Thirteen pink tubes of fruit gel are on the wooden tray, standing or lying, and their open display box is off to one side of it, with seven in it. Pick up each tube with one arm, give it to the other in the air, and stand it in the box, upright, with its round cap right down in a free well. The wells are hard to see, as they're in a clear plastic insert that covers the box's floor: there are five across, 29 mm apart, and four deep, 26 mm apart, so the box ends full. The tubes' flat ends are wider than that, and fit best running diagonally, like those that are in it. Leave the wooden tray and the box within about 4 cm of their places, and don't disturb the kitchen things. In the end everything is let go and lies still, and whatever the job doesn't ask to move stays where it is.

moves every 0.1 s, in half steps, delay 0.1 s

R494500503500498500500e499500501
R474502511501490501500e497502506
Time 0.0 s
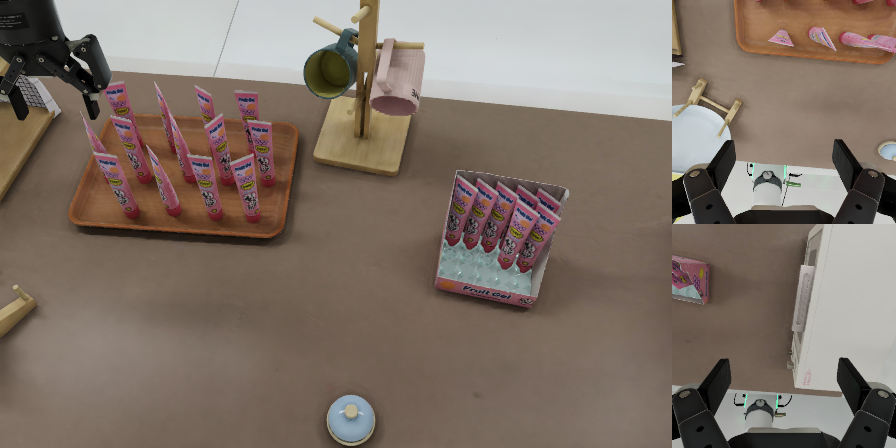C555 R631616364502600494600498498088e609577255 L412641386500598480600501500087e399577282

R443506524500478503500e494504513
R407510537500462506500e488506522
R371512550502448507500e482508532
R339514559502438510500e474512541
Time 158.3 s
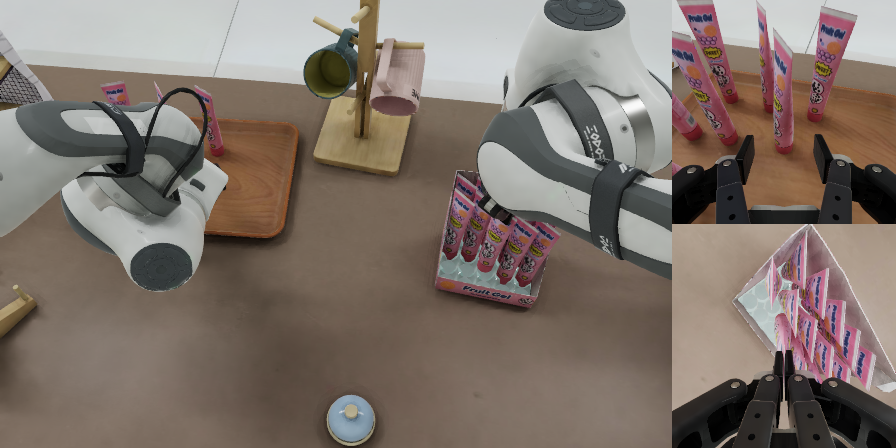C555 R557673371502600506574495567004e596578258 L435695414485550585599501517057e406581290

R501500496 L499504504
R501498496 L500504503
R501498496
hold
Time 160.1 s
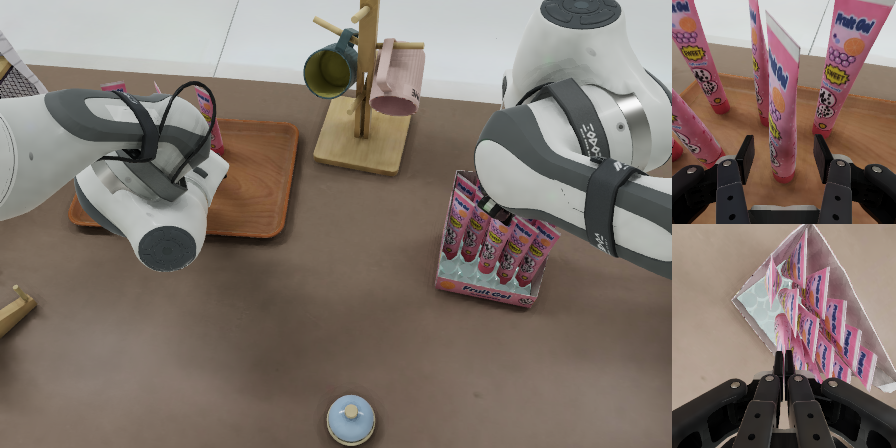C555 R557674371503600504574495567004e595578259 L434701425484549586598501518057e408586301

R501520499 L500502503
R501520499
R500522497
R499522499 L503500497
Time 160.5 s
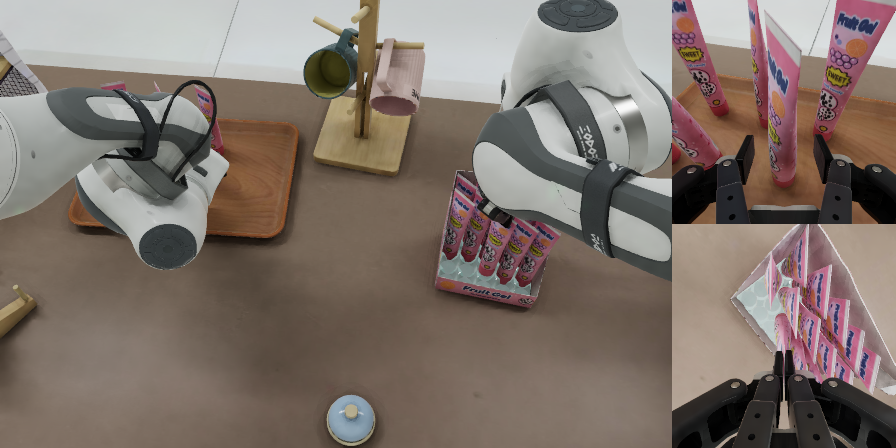C555 R558675371503600504574495567004e594578259 L433701426484549586598501518057e408586302

R497522500 L501500496
R497522500 L501498496
R499518501 L501498496499500499476
R499516501 L500496497499500499476
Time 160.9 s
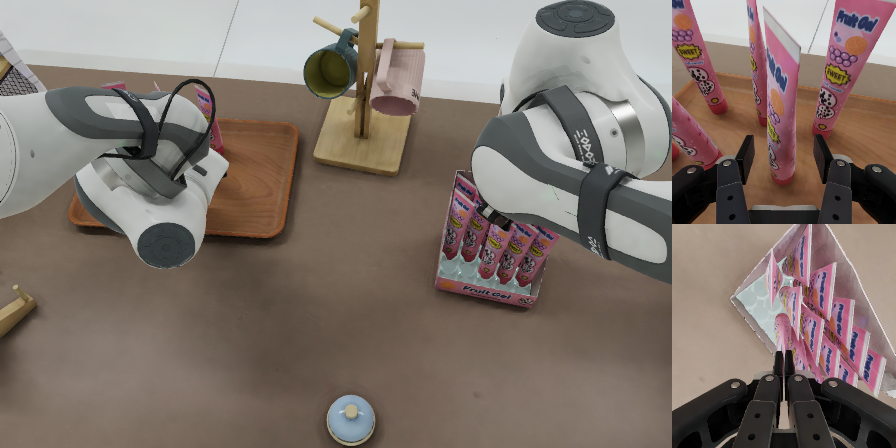C555 R558677371503600503574495567004e594579259 L434701426485550585598501517057e408586302

R499514501 L500496497500500500478
R499512501 L499496499
R497512500 L500496497
R499510499 L500496497
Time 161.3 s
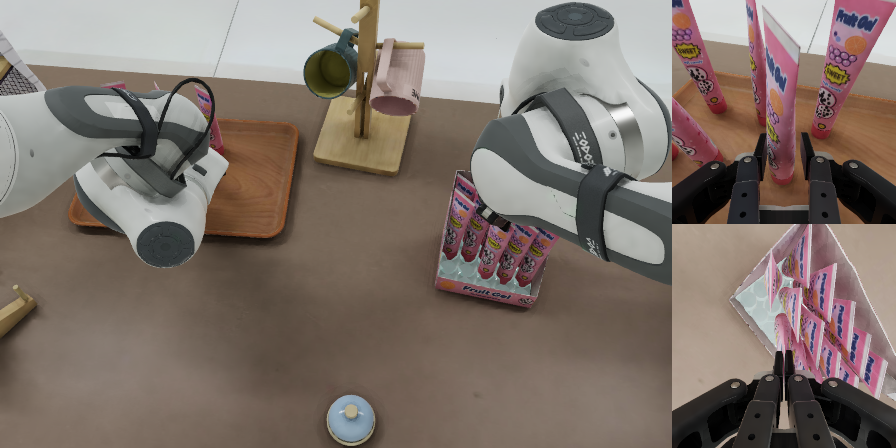C555 R558677371503600504574495567004e594579259 L434702426485550585599500517033e408586302

R500506497 L500496497
L500496497
L500496497
R500502497 L500496497
R500502497 L500496497
R500502497 L500496497500500500466
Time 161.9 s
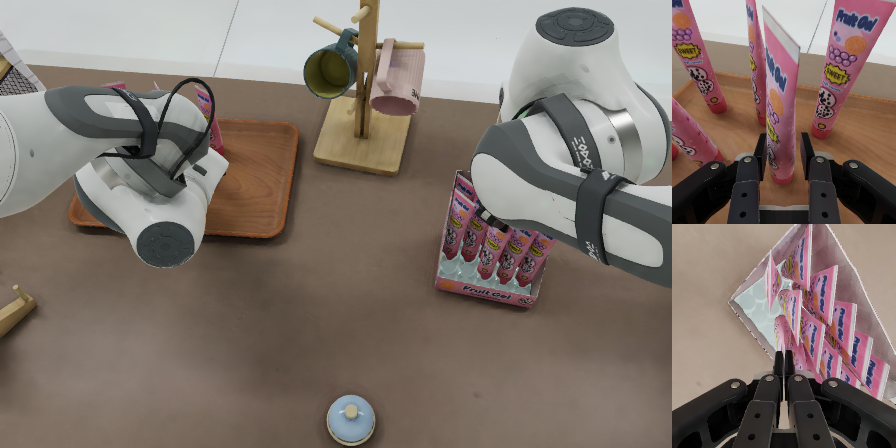C555 R557678371503600505574495567004e594579259 L434702426485550585599500517033e408586302

R501502496 L500496497500500500466
R501502496 L500496497500500500468
R500502494 L500498497500500500475
R500502494 L500498497500500500476
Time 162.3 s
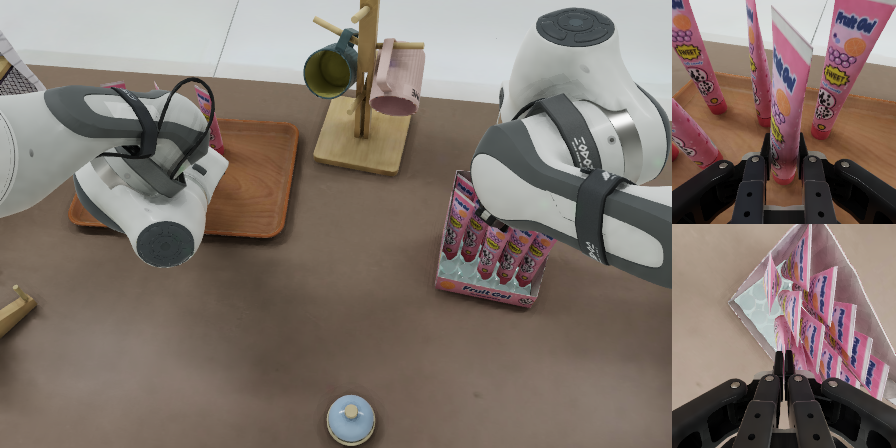C555 R557678371502600505574495567004e594579259 L434701426485550585599500517024e408586301

R500502494 L498500496500500500475
R500502494
R500502494
R500502494
R500502494
R501502496 L498498496
R501502496 L500498494
R501502496 L500498497
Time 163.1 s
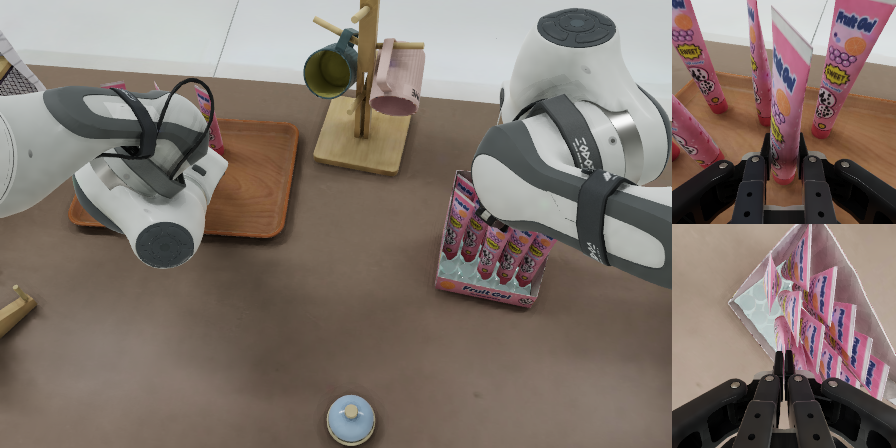C555 R557678371502600505574495567004e594579259 L434701426485550585599500517024e408586301

R501502496
R501502496
R501502496
R501502496
R501502496
R501502496
R501502496
R501502496497498500514 L501492501
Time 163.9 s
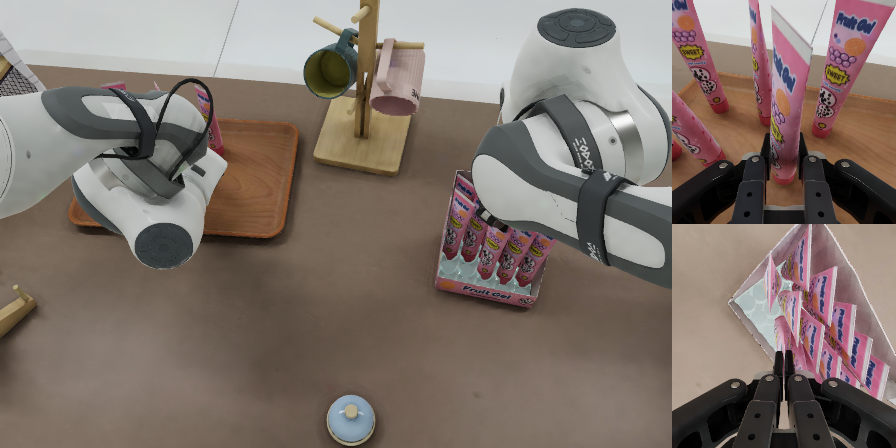C555 R557678371502600505574495567004e594579259 L434701425485550585599500517024e408586301

R501502496497498500507 L501484501
R501502496497500500507 L504458493
L508434485500504500490
R499486504 L524424468499508501490
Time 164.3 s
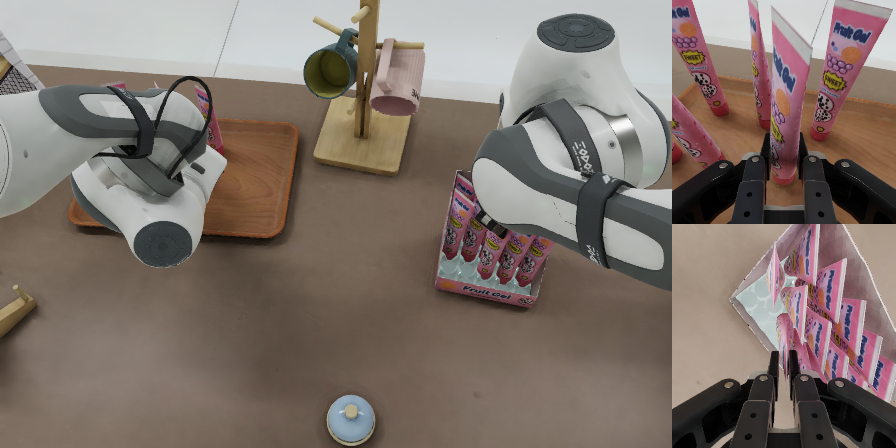C555 R558680370502600504574496567011e594579259 L434698425486550586599499517024e407585299

R497480506 L537422453497512503490
R497478506 L540434450497510503490
R497468506 L553450445497510503490
R499460504 L562464443497512503490
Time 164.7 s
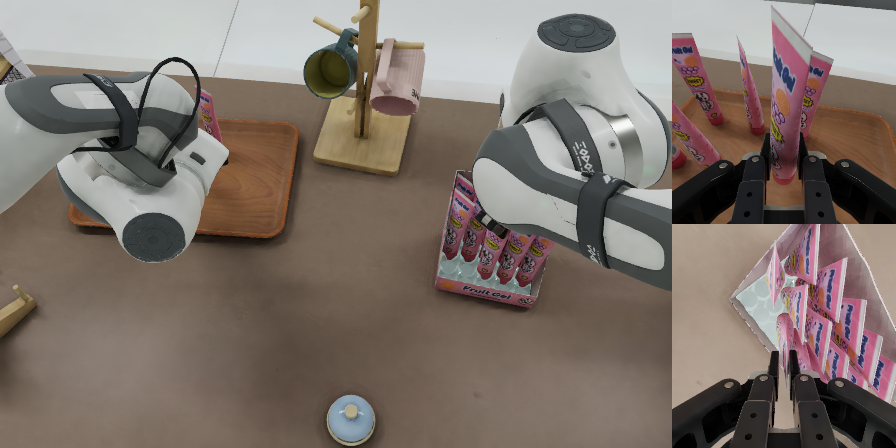C555 R558680370502600504574496567011e594578259 L440688421491550586599498512024e406581291

R500454503 L572472441496512504490
R500458500 L553482456496508504490
R499448499500506497500 L555480458496508504490
R496438499500512497500 L556478456499508504490
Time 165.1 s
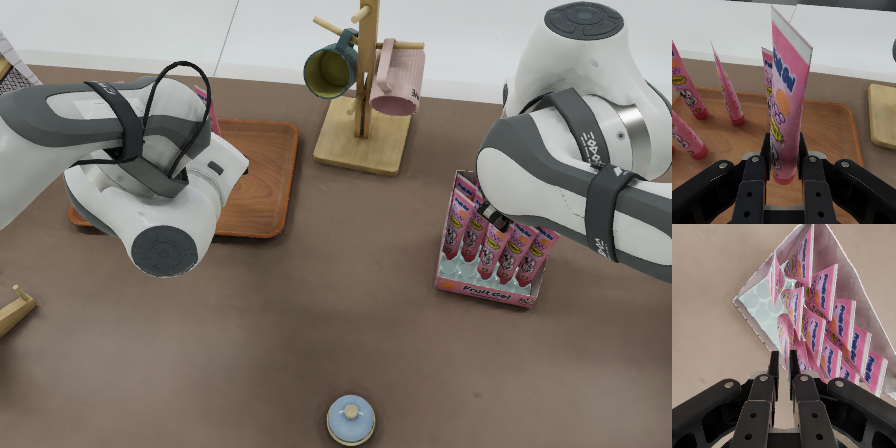C555 R557676371501600505574496567011e595578258 L450683413496550586600499506024e406579285

R493426499500518497500 L566474451499510504490
R493436499500516497500 L552476461499508504490
R484426497500522497519 L553474459499508504490
R474418493498526496519 L555472458499508504490
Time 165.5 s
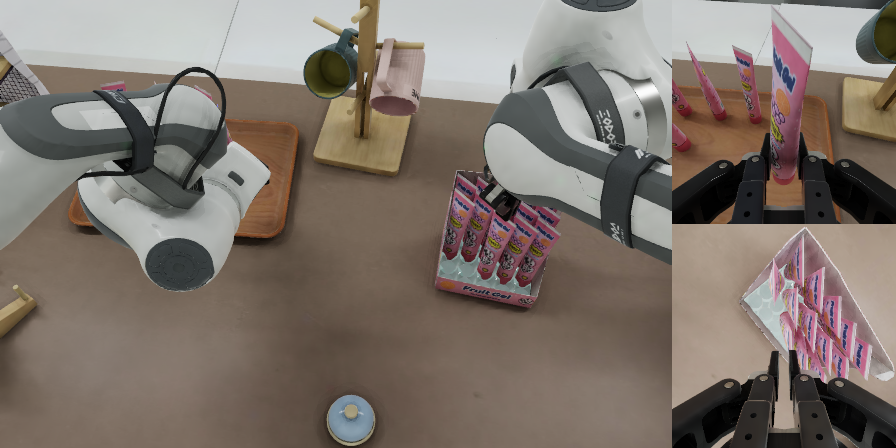C555 R557669371499600504577498564011e597578257 L460681407500551586600499500024e406578281

R466404490498532496518 L566470451499510504490
R470420492500526494506 L552474461499508504490
R467416492500528494500 L553474459500508503490
R466416493498530496500 L555474458500508503490
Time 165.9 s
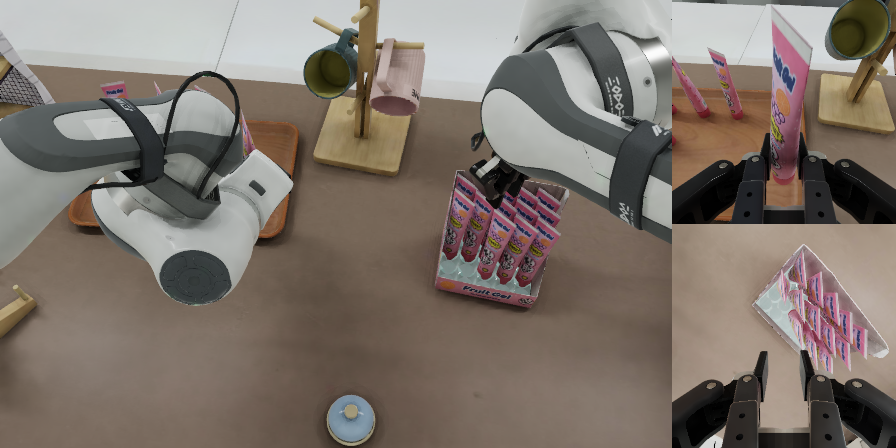C555 R553659370499600503583499556030e597577257 L468678401504551586600499496024e406577277

R460406491498532496500 L564472453499510504490
R466420493500528497500 L551474462500508506490
R462420495500528497500 L553472462502508504490
R459418495498532496500 L555472461502508504490
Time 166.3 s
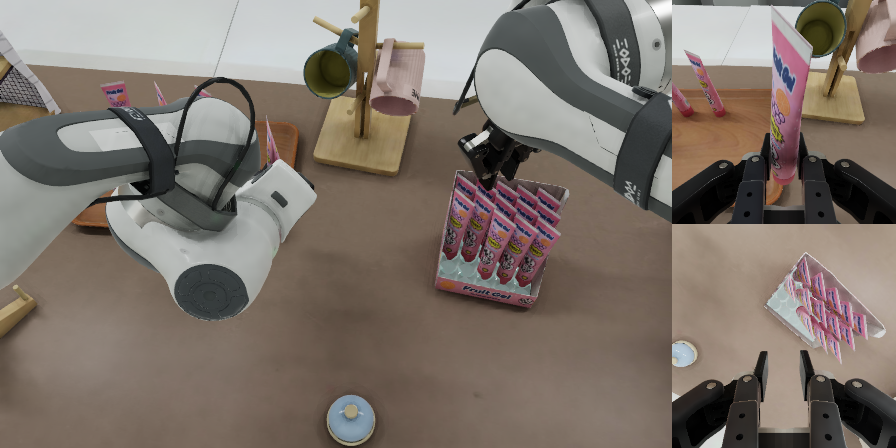C555 R548647368499600503589500545030e597577256 L478674394509551586599499490024e406577274

R453410492498534496500 L563470454502508504490
R459426498498528496500 L551474462502506504490
R453430501500530494500 L555472461502506504490
R448434501498532493500 L559470459502508504490
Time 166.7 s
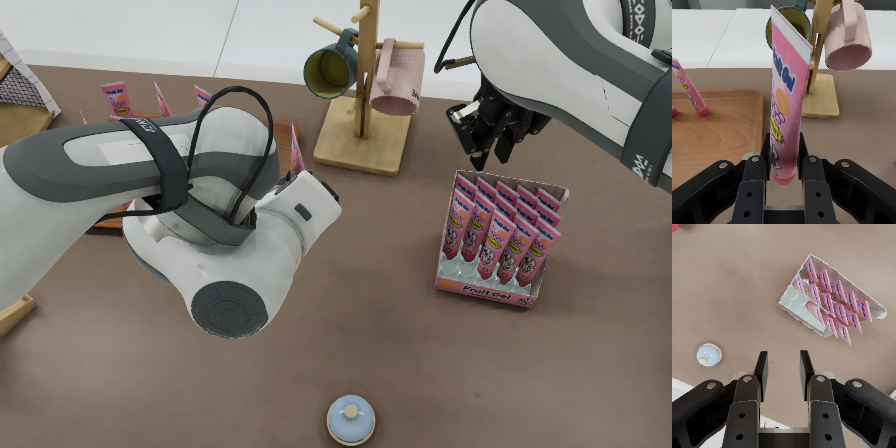C555 R543636366497600502594502534030e595578257 L488671388514550585599499485024e406576271

R441430500498536493500 L567468456502510504490
R449444502498530493500 L554472468502508504490
R441458500498530493500 L556470468502508504490
R430472496498532493500 L563468466500508503490
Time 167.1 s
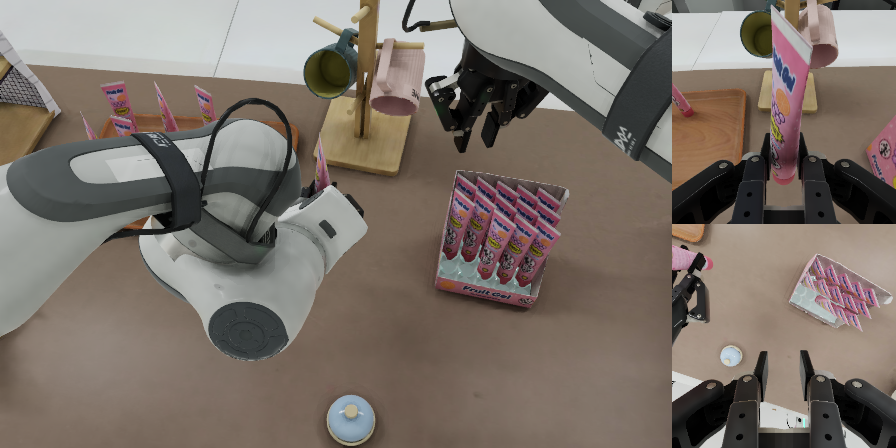C555 R536627364497600501597503523030e591579259 L496668381518550585598499480024e407576269

R418478493498534493500 L576464461500508503490
R432484495500528492500 L564466471501506501490
R442488496500524492500 L567466471503508503490
R453492498500522492500 L568466470503508503490
